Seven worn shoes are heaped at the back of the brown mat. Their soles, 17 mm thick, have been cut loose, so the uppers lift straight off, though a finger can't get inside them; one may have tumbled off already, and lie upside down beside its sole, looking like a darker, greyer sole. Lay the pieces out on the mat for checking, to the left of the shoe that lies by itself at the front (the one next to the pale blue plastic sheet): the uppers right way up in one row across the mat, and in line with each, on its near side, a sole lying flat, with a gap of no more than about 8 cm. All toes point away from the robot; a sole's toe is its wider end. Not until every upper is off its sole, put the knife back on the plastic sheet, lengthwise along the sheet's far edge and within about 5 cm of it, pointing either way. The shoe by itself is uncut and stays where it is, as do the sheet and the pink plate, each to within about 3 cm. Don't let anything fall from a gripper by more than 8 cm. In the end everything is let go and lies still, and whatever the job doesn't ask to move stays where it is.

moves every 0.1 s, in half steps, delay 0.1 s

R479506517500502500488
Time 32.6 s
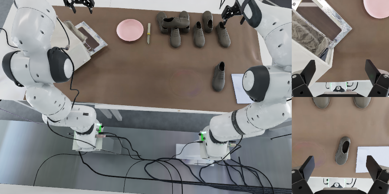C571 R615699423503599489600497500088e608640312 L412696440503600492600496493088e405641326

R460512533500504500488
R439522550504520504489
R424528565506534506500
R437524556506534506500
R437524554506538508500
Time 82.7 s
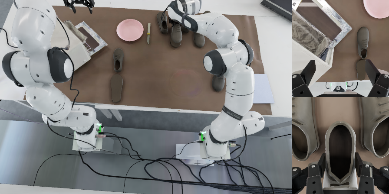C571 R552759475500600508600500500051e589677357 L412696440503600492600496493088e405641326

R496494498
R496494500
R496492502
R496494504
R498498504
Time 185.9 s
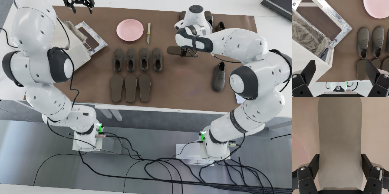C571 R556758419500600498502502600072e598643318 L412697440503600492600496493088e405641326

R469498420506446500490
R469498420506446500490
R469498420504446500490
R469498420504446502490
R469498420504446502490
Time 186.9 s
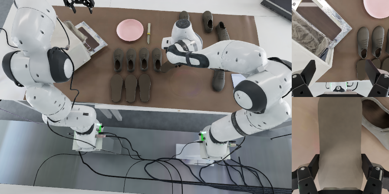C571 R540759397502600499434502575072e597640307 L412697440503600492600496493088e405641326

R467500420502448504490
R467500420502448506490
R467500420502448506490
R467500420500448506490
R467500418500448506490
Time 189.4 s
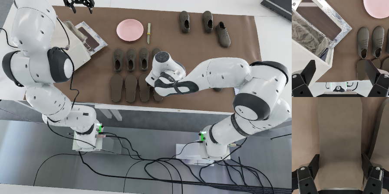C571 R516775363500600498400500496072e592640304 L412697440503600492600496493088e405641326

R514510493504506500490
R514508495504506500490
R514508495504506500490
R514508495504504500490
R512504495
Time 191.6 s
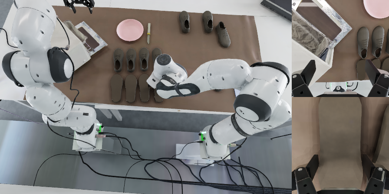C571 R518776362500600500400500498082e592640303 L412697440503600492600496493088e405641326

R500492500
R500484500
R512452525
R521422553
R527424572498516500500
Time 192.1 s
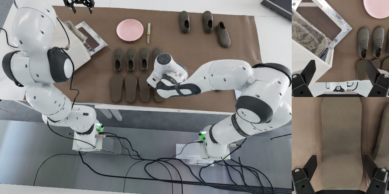C571 R519771364501600501400501499081e594639301 L412697440503600492600496493088e405641326

R529440582496530502500
R527466576494542504500
R521484571492550505500
R516494567490554507500
R510498567490556507500
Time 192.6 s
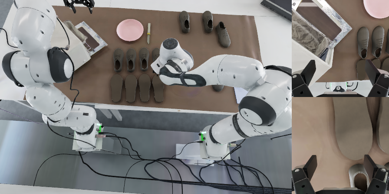C571 R528761379502600502403501524081e597639299 L412697440503600492600496493088e405641326

R508504570490558507500
R507508572490558507500
R507512572488558507500
R507514574488556507500
R509514576491556509500
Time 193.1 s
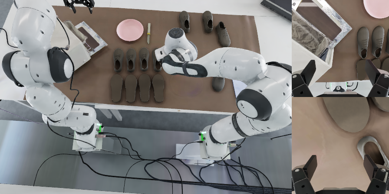C571 R533759391501600501418500557081e597639304 L412697440503600492600496493088e405641326

R509514576491556509500
R509514576491558509500
R509514576491558509500
R507516576491558509500
R507516576491558509500
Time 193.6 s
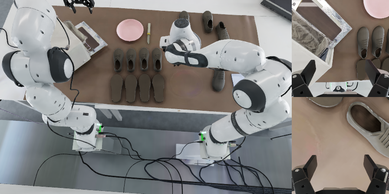C571 R539758404499600501444498583081e596641311 L412697440503600492600496493088e405641326

R507518576491558509500
R507518576493556510500
R509518578493556510500
R509518578493556510500
R509518578493558510500
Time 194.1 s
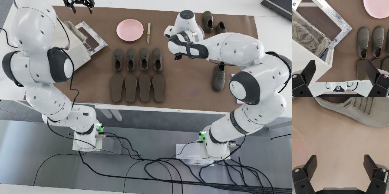C571 R544757417497600502477497597081e596643317 L412697440503600492600496493088e405641326

R509520580493558510500
R509520580493558510500
R509520580493558510500
R511520579495556510500
R511520581495556508500
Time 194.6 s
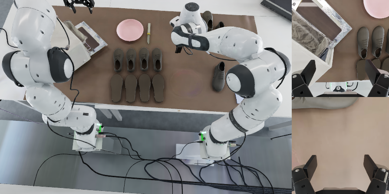C571 R550756430495600504514497599081e596646324 L412697440503600492600496493088e405641326

R511522581495556508500
R511522581495558510500
R511524581495558510500
R511524581497556510500
R513524583497556508500
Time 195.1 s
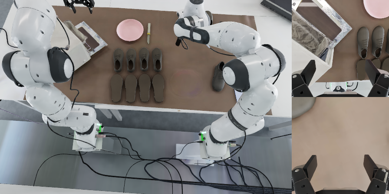C571 R555755442494600507549497587081e595649330 L412697440503600492600496493088e405641326

R511524583497556508500
R511524583497556508500
R511526583497556508500
R509526584499556508500
R509526584499556508500
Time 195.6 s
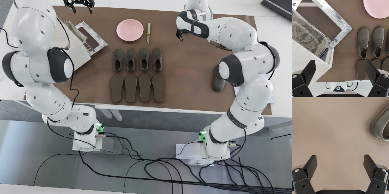C571 R561754455495599510577497564081e594654337 L412697440503600492600496493088e405641326

R507526584499556508500
R507526584498556506500
R507526586498554506500
R507528586498554506500
R506528588500554506500
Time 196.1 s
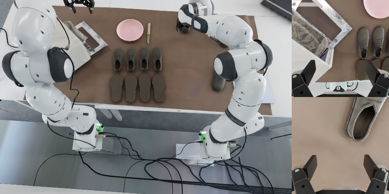C571 R567753467498599513595498531081e593661344 L412697440503600492600496493088e405641326

R506530586500552504500
R496530566500538504500
R494534561498522504500
R491536555498512504500
R493534553498508504500
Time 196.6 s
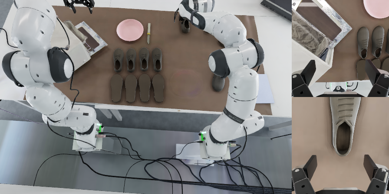C571 R571753477501599514600498507081e592668351 L412697440503600492600496493088e405641326

R493534551498506504500
R491536545
R491536541
R490536537500502504500
R488534535
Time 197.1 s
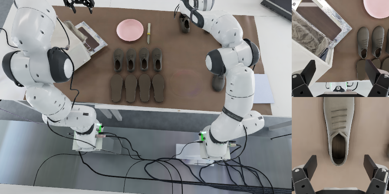C571 R573754483502599514600498504081e592674355 L412697440503600492600496493088e405641326

R488534533
R488532529498502504500
R485532523
R483532519
R481534515
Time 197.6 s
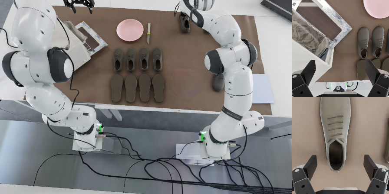C571 R574754486502599515600497502081e592678358 L412697440503600492600496493088e405641326

R481532513498498506500
R481532511498498506500
R487528511
R491522509
R494510506
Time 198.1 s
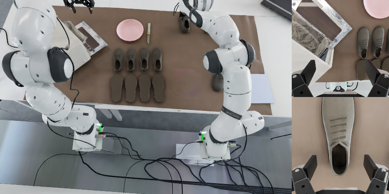C571 R573758487500599514600500501081e591681359 L412697440503600492600496493088e405641326

R496500502
R498494498
R500494496
R502496494
R504498494
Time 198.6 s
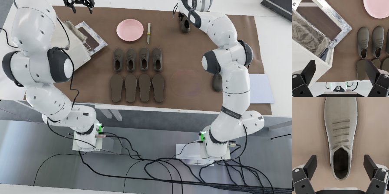C571 R572759488500599514600500503081e591683360 L412697440503600492600496493088e405641326

R502498494
R502498494
R502498494
R502498494
R502498494
R502500494
R502502494
R502502494
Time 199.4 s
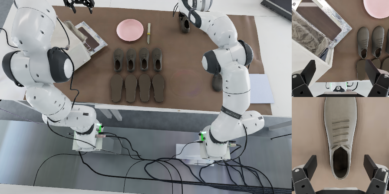C571 R572758488500599514600500503081e591682360 L412697440503600492600496493088e405641326

R500502496
hold
hold
hold
R498500502
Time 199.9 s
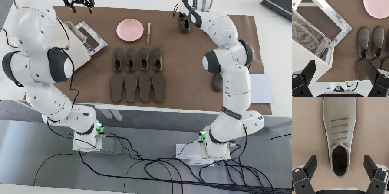C571 R573758487500599513600500503081e591682360 L412697440503600492600496493088e405641326

R496500502
R496520504
R496536504
R498546502
R498548504
R498544506
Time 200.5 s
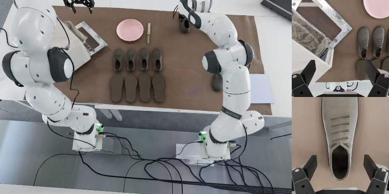C571 R572763486500599513600500503081e591682360 L412697440503600492600496493088e405641326

R499536508
R497532510
R497528510
R497528510
R497528512
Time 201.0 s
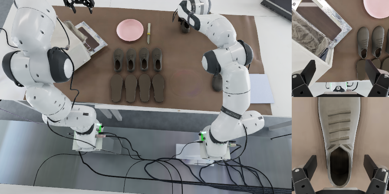C571 R573768486500599513600500503081e591682360 L412697440503600492600496493088e405641326

R497524512
R497518512
R497514512
R497510512
R497510512
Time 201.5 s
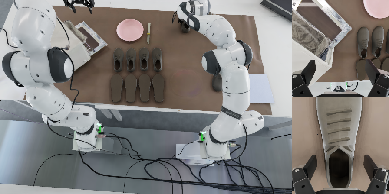C571 R573769486500599513600500503081e591683360 L412697440503600492600496493088e405641326

R497510512
R497508510
R497506510
R499502508
R499498508
R499496508
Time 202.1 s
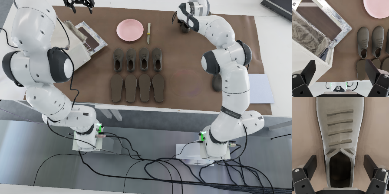C571 R572771487500599514600500503081e590684361 L412697440503600492600496493088e405641326

R500496506
hold
hold
R504500498
R502500496
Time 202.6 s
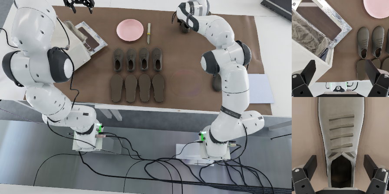C571 R572771488500599515600500503081e590685361 L412697440503600492600496493088e405641326

R502500496
hold
hold
hold
hold
R500498498500500500460
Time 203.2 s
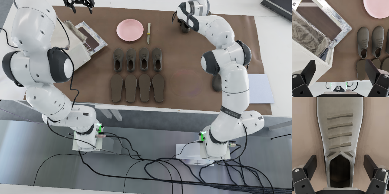C571 R572771488500599514600500503081e590685361 L412697440503600492600496493088e405641326

R500498498500500500460
R500498498500500500460
R500498498500500500460
R500500498500500500460
R500500498500500500460
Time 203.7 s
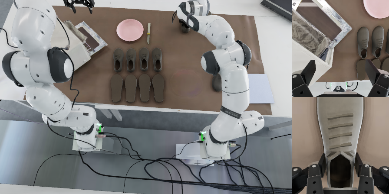C571 R572770488499599514600500503050e591685361 L412697440503600492600496493088e405641326

R500450498500500500460
R500402498
R500406498
R502426500
R504462498
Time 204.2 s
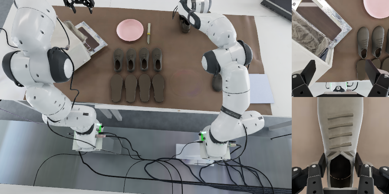C571 R572760488499599514600501503050e591683360 L412697440503600492600496493088e405641326

R504490500
R504500500
R504500500
R504500500
R504500500
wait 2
R502500498
R500500494
R490500467
R478498437
R468494412
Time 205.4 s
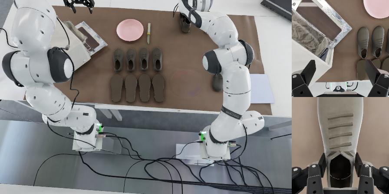C571 R571760486498599514600501504050e591679358 L412697440503600492600496493088e405641326

R470488412
R474484401
R477486397500506496490
R477490391502506496490
R484492407502506496490
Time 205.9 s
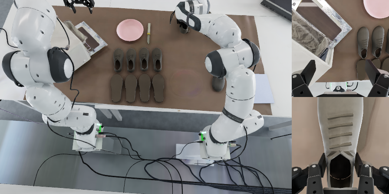C571 R564759472498599513600501505050e589667349 L412697440503600492600496493088e405641326

R484492405502506496490
R484492403502506496490
R479492397504508498490
R484490413504506498490
R484490409504506498490
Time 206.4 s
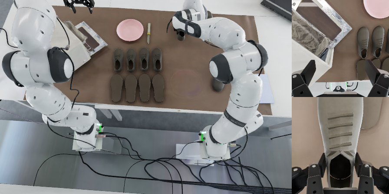C571 R558759457499599512600501505050e589657339 L412697440503600492600496493088e405641326

R484488407504506498490
R480490401504506498490
R483490417504506498490
R482488413504506498490
R482488413504508500490
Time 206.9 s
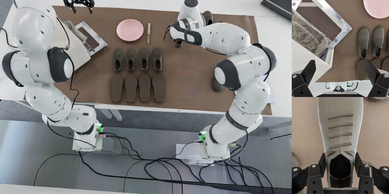C571 R552759442499599511600500505050e590650330 L412697440503600492600496493088e405641326

R478488405506508500490
R483488419506506500490
R483488415506506500490
R482488413506506500490
R480490407506506500490
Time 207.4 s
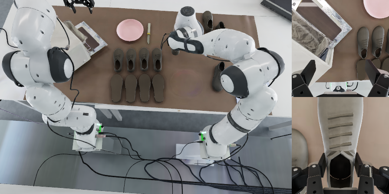C571 R547759428499599512600500504050e592646321 L412697440503600492600496493088e405641326

R485490421504506500490
R485498421504506500490
R485508421506506500490
R481518421506506500490
R486514435506506500490
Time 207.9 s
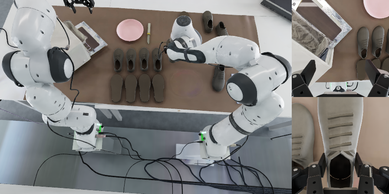C571 R541761413500599511600500504050e594643315 L412697440503600492600496493088e405641326

R495524456506506500490
R505528480506506502490
R507534492506506502490
R508534497506506500490
R506532504504506500490
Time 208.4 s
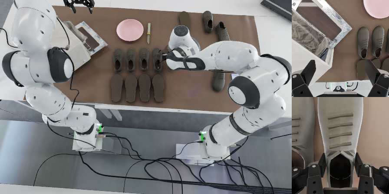C571 R540768407499599512600500504050e593642313 L412697440503600492600496493088e405641326

R504528506504506500490
R503524508504506500490
R503522510504506500490
R503520508504506500490
R505520508506506500490
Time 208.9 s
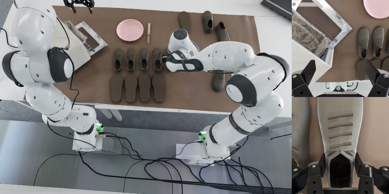C571 R540772407500599511600500504050e592643315 L412697440503600492600496493088e405641326

R505516508506506500490
R505510508506506500490
R505504508504506500490
R505500508504506500490
R505500508504506502490
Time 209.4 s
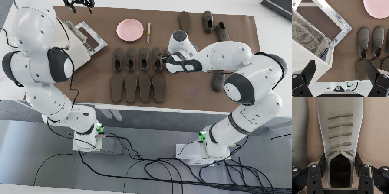C571 R540774407500599512600500504050e591644316 L412697440503600492600496493088e405641326

R505500508504506502490
R505500508504506500490
R506500506
R504500504
hold
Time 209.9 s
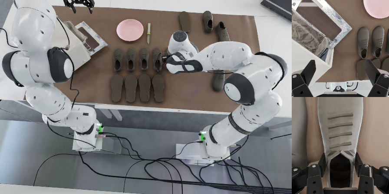C571 R541774408500599514600500501050e591644316 L412697440503600492600496493088e405641326

hold
hold
hold
R498500498500500500535
R498500498500500500535
R498500498500500500535
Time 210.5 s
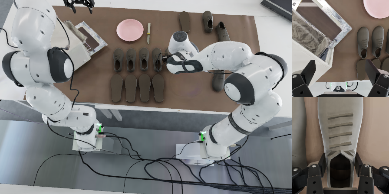C571 R541774408500599514600500501057e592643316 L412697440503600492600496493088e405641326

R498500498500500500527
R502464504500500500514
R503430508
R514418533
R526418554
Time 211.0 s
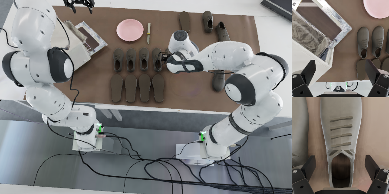C571 R541770409500599515600500500084e592643315 L412697440503600492600496493088e405641326

R535430572
R528454562496496500500
R526476568494494500500
R523494575492494501500
R524504587492494501500
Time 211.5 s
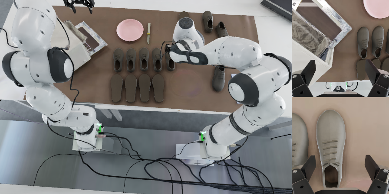C571 R548759421501598517600499500084e594643316 L412697440503600492600496493088e405641326

R515508575492496503500
R513510579492496505500
R513508583490496505500
R518506591490494505500
R513504577490494505500
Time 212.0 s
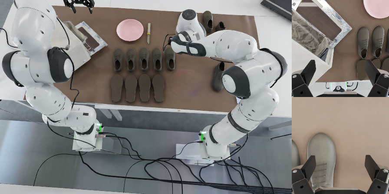C571 R554760435503598517600497500084e592647324 L412697440503600492600496493088e405641326

R513506581492496505500
R513506583492496506500
R516506591492494506500
R511506577492494506500
R511506579492494506500
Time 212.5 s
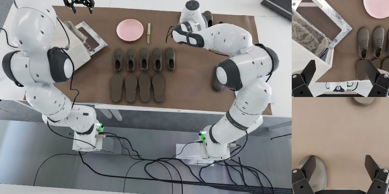C571 R560760450503598517600497500084e591652333 L412697440503600492600496493088e405641326

R511506583492494506500
R514506591492494506500
R509506580493494508500
R509508582493494508500
R509508586493494508500
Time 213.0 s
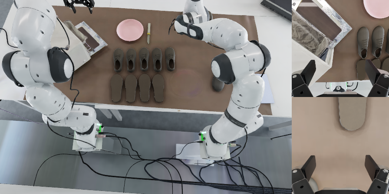C571 R566760464504598517600496500084e590659342 L412697440503600492600496493088e405641326

R510506592493494508500
R505506580493494508500
R503512574493492510500
R498516564495492510500
R494514557495492510500
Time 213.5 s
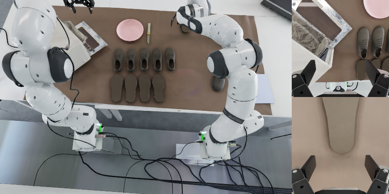C571 R571761477505599516600495499084e590669351 L412697440503600492600496493088e405641326

R491514549495492510500
R489510541493492510500
R486508533493492512500
R486508529495492512500
R486508525495492512500
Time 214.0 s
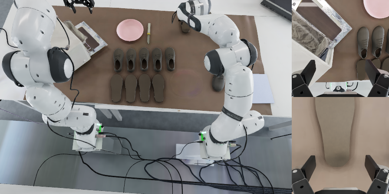C571 R574762484505599516600495499084e591676356 L412697440503600492600496493088e405641326

R483508523495492512500
R483508521493492512500
R483506517493492512500
R481506513493492512500
R478506507495492512500
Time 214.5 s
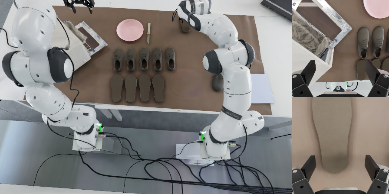C571 R575763487506599516600494499084e591680359 L412697440503600492600496493088e405641326

R476506504495492512500
R476504500495492512500
R476504500495492512500
R482502501495492510500
R490502503497494508500
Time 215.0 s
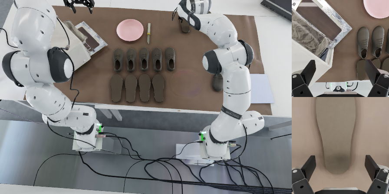C571 R573763487502599514600498501084e591682360 L412697440503600492600496493088e405641326

R496502502
hold
hold
R498500496
R498498496
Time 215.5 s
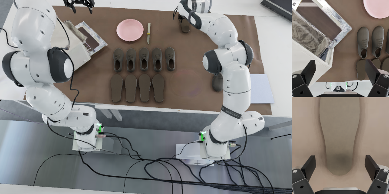C571 R572764488499599514600500503084e592684361 L412697440503600492600496493088e405641326

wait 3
R500518498
R500534498
R500546498
R500550498
R500546500
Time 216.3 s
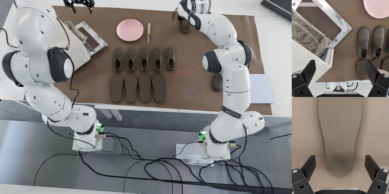C571 R572768487499599513600500503084e592685361 L412697440503600492600496493088e405641326

R500538500
R500530500
R498526500
R498524498
R498526498
